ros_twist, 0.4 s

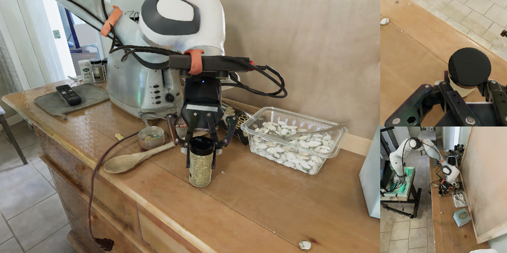R 524 -305 43, -48 -48 -73, -73 68 4, 42. Camera 274 -576 328, 56 67 -49, 76 -65 -2

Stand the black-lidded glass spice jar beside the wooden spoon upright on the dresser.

twist: {linear: {x: 0.000, y: -0.001, z: -0.013}, angular: {x: 0.01, y: 0.00, z: 0.01}}
gripper: {position: 0.010}
